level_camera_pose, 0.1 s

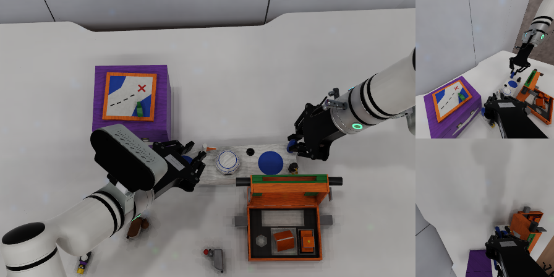R 141 854 273, -42 91 -2, 5 0 -100, 13. L -23 838 251, 51 65 57, 74 0 -67, 20. Camera 931, 0 95 31, 100 0 0
R535713318458591498505500400013 L494709313551565557574500433020

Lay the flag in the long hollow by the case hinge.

R535713318458591498505499400000 L496711315551565557574500433019
